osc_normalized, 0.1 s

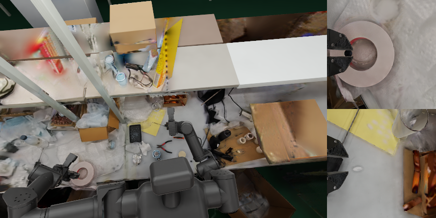R 477 -68 71, 42 -1 -91, -3 -100 0, 27. L 168 610 96, 4 -2 -100, -50 -87 0, 14. Camera 51 12 1289, 42 -2 -91, -9 -100 -2

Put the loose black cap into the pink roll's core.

[0.028, -0.004, -0.027, 0.000, 0.000, 0.000, 0.51, 0.001, 0.002, -0.036, 0.000, 0.000, 0.000, 0.89]
